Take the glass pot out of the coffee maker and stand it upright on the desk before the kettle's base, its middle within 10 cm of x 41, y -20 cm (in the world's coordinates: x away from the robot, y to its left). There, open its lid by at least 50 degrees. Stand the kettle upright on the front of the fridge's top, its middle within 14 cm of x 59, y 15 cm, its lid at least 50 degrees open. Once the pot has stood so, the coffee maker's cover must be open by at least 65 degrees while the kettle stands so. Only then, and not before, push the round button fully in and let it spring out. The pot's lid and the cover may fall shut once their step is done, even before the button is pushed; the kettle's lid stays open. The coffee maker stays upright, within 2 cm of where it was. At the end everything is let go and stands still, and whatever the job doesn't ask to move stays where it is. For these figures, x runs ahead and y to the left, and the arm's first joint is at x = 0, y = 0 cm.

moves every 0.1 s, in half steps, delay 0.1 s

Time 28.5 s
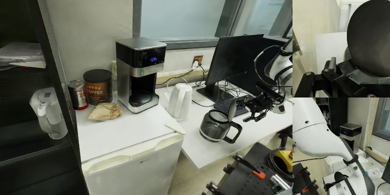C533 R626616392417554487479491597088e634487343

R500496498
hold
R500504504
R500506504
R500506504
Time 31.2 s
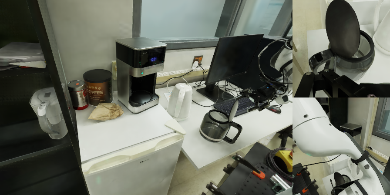C533 R637609407418556491483492598088e636489345

R462466566484524502500
R444466566482526502500
R434468567482530502500
R436468562484530500500
R431466557486532499482
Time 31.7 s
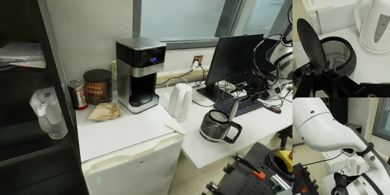C533 R628605421417556498499503600088e634490346

R427464553486534497482
R426464547486534499485
R419464538486534499495
R415468532486534499500
R414470528486534499500
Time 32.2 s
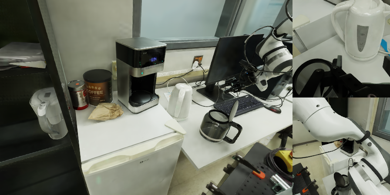C533 R616601432419558508517510598070e628487344

R412470526484534500500
R414470526484534500500
R420470522486532499500
R443474511490524501500
R452478507492522501500
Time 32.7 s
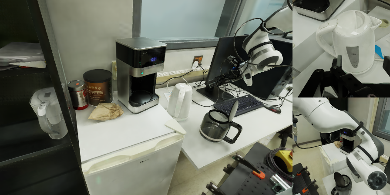C533 R600598441422561518535518592070e621484341

R462480504492520501500
R466480503492518501500
R466480501494516503500
R470482499494514503500
R476484496496512502500
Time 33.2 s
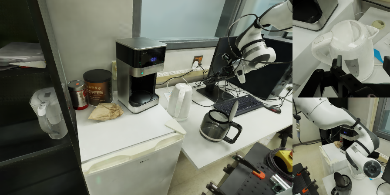C533 R593597445425562523545522587070e618482339

R479484494496510502500
R481484494496510502500
R479484494496510500500
R479484494496510500500
R483484492498506502500
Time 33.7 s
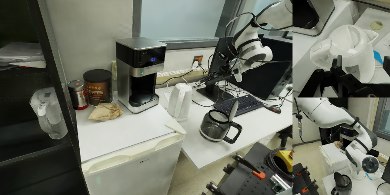C533 R590597446426563525548523584070e616482339

R489484489
R497486488
R499486488
R499486488
R499488488
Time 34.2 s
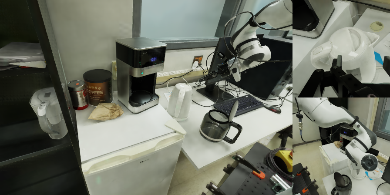C533 R588596447426563525549524584070e616482338

R499490490
R499494492
R500498496
hold
hold
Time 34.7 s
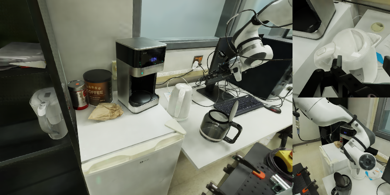C533 R588594445426562526550524583070e616480336

R502502504
hold
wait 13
R477514516496500500500
R453522533492500503500
R434530548488498505500
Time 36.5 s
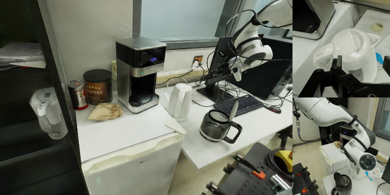C533 R586595446426562526550525583070e616482338

R444528542490500505500
R442532546490500505500
R440530548489500507500
R442526548489500507500
R448534541490500505500
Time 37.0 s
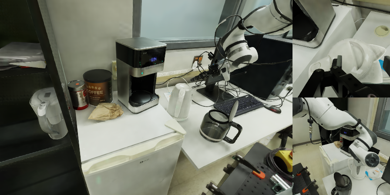C533 R575600454424561522548531582070e613489345

R457538532492500505500
R470532521494500503500
R476524506
R481516494
R483506486
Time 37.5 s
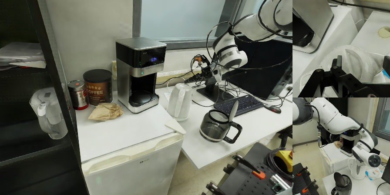C533 R570606457423561520547533582070e611495350

R484500481
R486498479
R488498475
R487498471
R489496467
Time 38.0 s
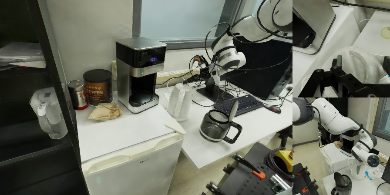C533 R568607457423560519547534581070e610495350

R491496465
R493498467
R495498470
R495498472
R498498474
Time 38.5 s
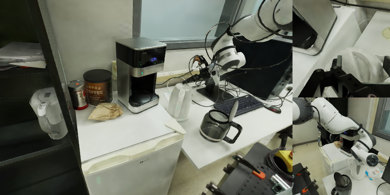C533 R567607456422560519547535581070e610494349

R498498474
R498500476
R498500480
R501502488
R501502494
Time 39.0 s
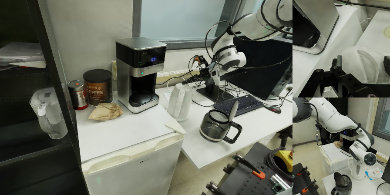C533 R566606453423561520548534581070e609492347

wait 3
R502496500498500502500
R502490498496500502500
R502480498491500507500
R500468498485500509500
R500456496479500512500
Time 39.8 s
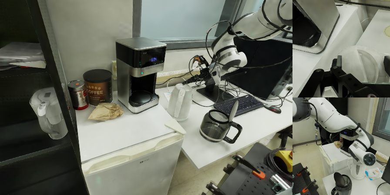C533 R566606452422560519548536580070e610492347

R502446500475498514500
R500438500475498514500
R500432500477498514500
R499432494481498510500
R497434486485498507500
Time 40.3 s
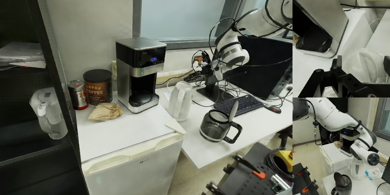C533 R566598450418556512544549575070e611490345

R492438477490498503500
R489442465
R485450453502498496500
R483458445509498491500
R483468445519500486500
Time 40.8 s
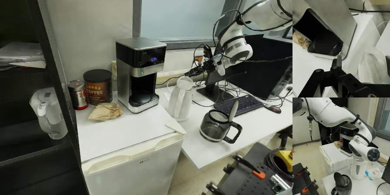C533 R564590445417555512544549575070e612484340

R483474445524500482500
R492476461523500486500
R504478480519502490500
R539480488517502492500
R572484493518502494500
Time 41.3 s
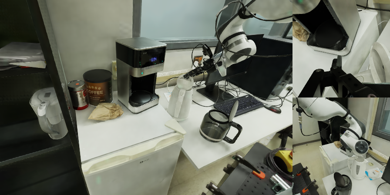C533 R562588436423561517547536581070e611477331

R592484491516502494500
R580482496514502497500
R573494487515498493500
R566508476517492486500
R556516473517492484500
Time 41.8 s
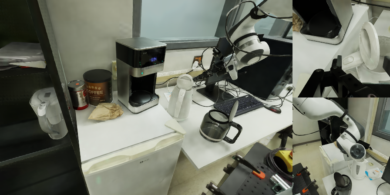C533 R575590433425563522548528583070e614474327

R531530467514488479500
R507542463514484477500
R486548463512482475500
R481538474510484479500
R480532482508484481467
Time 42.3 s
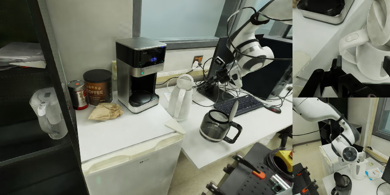C533 R578601422432571520543516589070e614473325

R487524491508486483467
R492522497508488483470
R494520501509490485480
R494516505507492487490
R495512509507494491500
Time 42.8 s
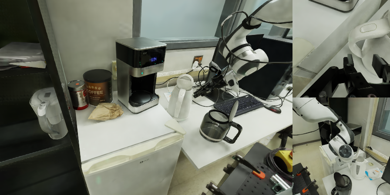C533 R575606417437576518539510592038e612473325

R495510513505494491500
R495510515505494493500
R496510516505496493500
R496510516505496493500
R496508520505496493500
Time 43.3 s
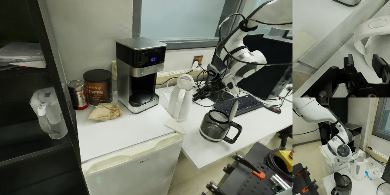C533 R574609414440578517536507593037e611473324

R496502524504498496500
R497498528
R499496528
R499496530
R499496530
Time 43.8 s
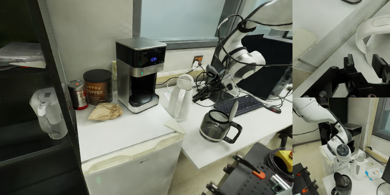C533 R574610414441579517535506594037e610473325

R497496528
R498498524
R500500516
R501502508
hold
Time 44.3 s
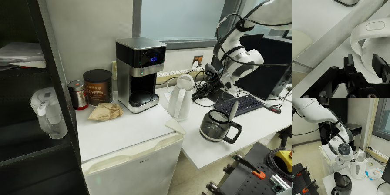C533 R574610417441579518534504594037e610474326

hold
hold
hold
hold
hold
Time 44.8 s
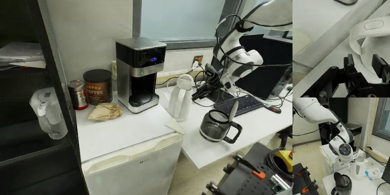C533 R574610417441579518535505594037e610474326

hold
hold
hold
hold
hold
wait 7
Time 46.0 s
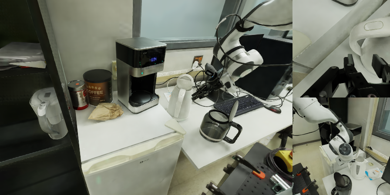C533 R574610418441579518535505594037e609474326

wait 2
R480522502
R458542506500502500500
R455548508
R448564519502504500500
R449570529
R453570533506504497500
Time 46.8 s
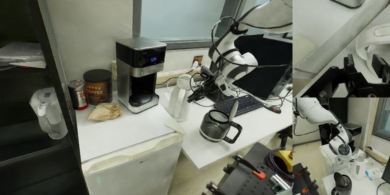C533 R567614416440578517536507593037e607476328

R467558531506502495500
R473554531506500495500
R477548530506500497500
R475544531506500497500
R476544526506500497500
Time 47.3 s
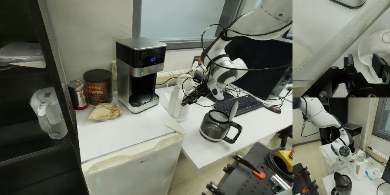C533 R561621418440579517537508593037e603481334

R480542524506500497500
R482540522506500497500
R484538522506500497500
R484536522508500497500
R486534521508500497500
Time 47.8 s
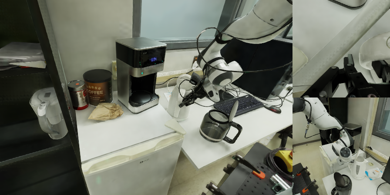C533 R559624419440578517537508593037e602483336

R488530519506500495500
R492526517506500495500
R494524517506500495500
R495522515506500497500
R495520515
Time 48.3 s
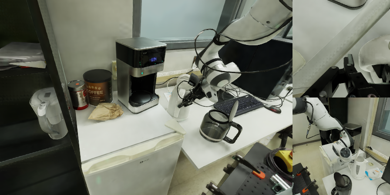C533 R557626420440578517537507593037e600485338

R495520515
R497520512
R497516508
R499508506
R500502504
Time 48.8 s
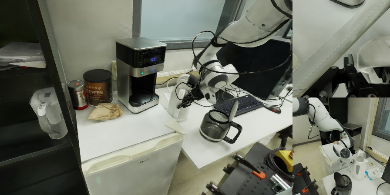C533 R557629421441579519537505593037e599487339

R502496502
R504494500
R504494498
R504496498
R504496498
R502496498
R502496498
R502496496
R502496496
R502496496
R500496496
R500496496
R500496496
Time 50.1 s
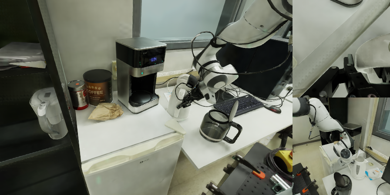C533 R557629422442579520537504593037e599487339

R500496496
R498496496
R497498494
R497500494
R496500496
R496500498
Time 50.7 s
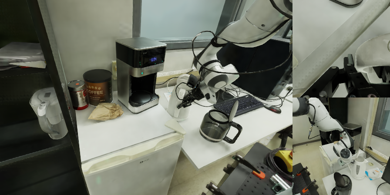C533 R557628422441579520537504593037e599487339

hold
hold
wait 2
R500500500500500500463
R500500500500500500463
R500500500500500500466
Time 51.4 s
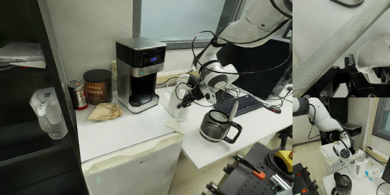C533 R557628421441579519537504593030e599487339

R500500500500500500476
R500500502500500498481
R500500502500500498481
R500500502500500498481
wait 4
R500474502500500500490
R500446502500500502490
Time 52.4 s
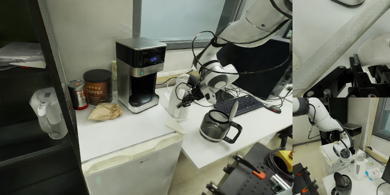C533 R557628421441579519536505593020e600486338

R505414485502500504490
R507390469503498506490
R514366440503494506490
R518348420503490506490
R514374434503492506490
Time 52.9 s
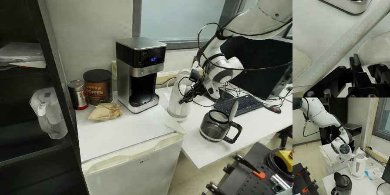C533 R558615417441579517534505594019e603478330

R508376417503490506490
R503378401503488506490
R492400392501486506490
R481414389501484508490
R476430392501484508490
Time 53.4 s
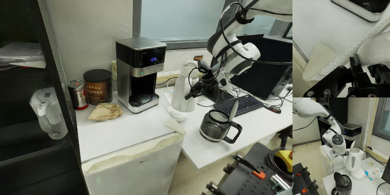C533 R559601403441579513528504596019e610468314

R480446420503488508490
R477454424503490506490
R471458424503488506490
R466458419503488506490
R470460437505490506490
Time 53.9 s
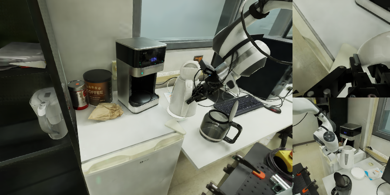C533 R555597386439579507519506598019e615464302

R464458437505490506490
R456458440507492505490
R448458435507492505490
R455460450507494505490
R445462455505496508490
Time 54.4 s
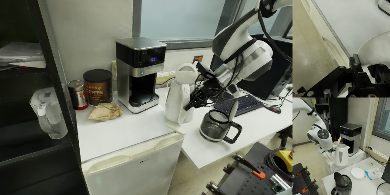C533 R548595372439579501511507599019e617462295

R438462460505498508490
R426464457505498508490
R435466468505498508490
R427466471505498508490
R421468477505500508490
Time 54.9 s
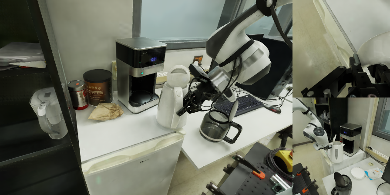C533 R538594361439579498506507600019e617462291

R410468479505500508490
R418468488505500508490
R410470488505500508490
R405474491503500506490
R394478488503500506490
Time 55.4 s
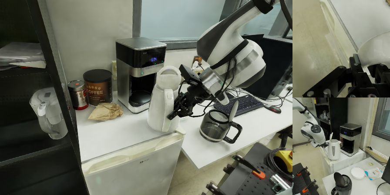C533 R527593353439579497503506600019e615462290

R409480495503502506490
R405482493503500506490
R401482491503500506490
R392482486501500508490
R405482493501502508490
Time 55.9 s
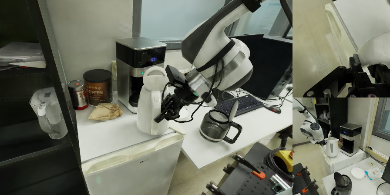C533 R513592347439579496500505600019e609463292

R403486491501502506490
R399492492501502506490
R390494488501502506490
R403494493501502506490
R409504497501502506490
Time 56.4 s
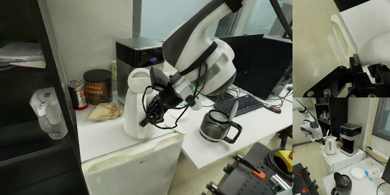C533 R500593341439579495498505600019e602465295

R418510504501504506490
R424512507501504506490
R433510510503504506490
R443510513503502506490
R453510515505500508490
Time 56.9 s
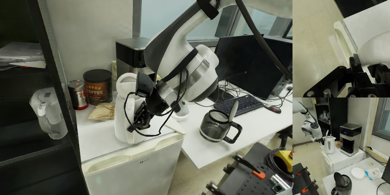C533 R490597338439579494499507600019e595468299

R459508516505500508490
R465502517505500506490
R469502515505500506490
R473508513
R477512512
